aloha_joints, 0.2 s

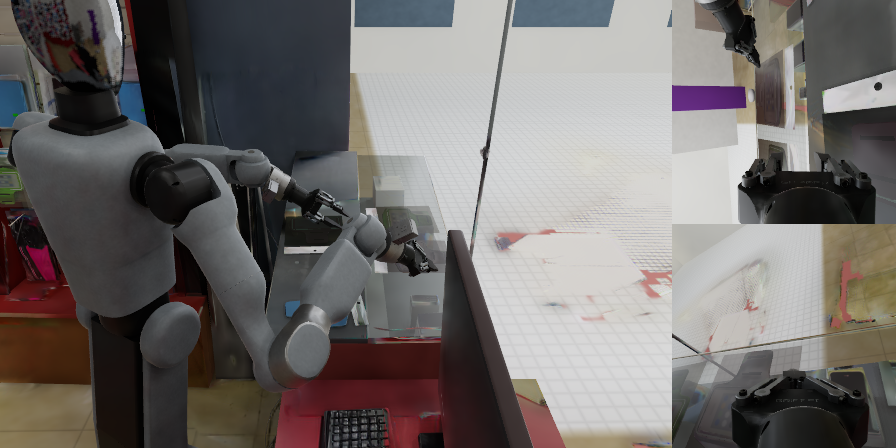R joints -73 48 37 109 95 -13 56, 528 -508 10, 73 -34 -60, -66 -57 -48, 0. L joints 6 -67 49 -88 28 3 30, 559 -210 51, 40 -76 -51, -21 47 -86, 41. Camera -588 -895 765, 75 46 -48, 53 -85 0
[0.107, -1.167, 0.862, -1.538, 0.482, 0.056, 0.527, 0.40, -1.278, 0.830, 0.639, 1.905, 1.652, -0.234, 0.978, 0.00]

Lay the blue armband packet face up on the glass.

[0.107, -1.167, 0.862, -1.538, 0.482, 0.056, 0.527, 0.40, -1.277, 0.804, 0.689, 1.959, 1.706, -0.264, 1.039, 0.00]
